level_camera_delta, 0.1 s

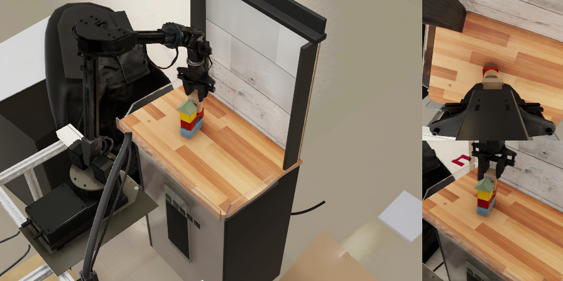R -34 865 959, 1 100 2, 85 0 -52, 29. Camera 980, 0 73 68, 100 0 0

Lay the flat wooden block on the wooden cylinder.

R498500501499499500490
